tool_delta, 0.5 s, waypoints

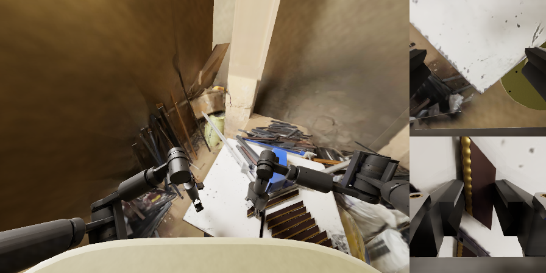R 259 733 335, 11 99 6, -47 0 88, 27. L -35 646 337, 16 98 7, 40 0 -92, 78. Base. Camera 840, 0 60 80, 100 -1 0

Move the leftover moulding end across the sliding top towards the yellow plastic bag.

R499498482500500499492 L500500500 B500500500
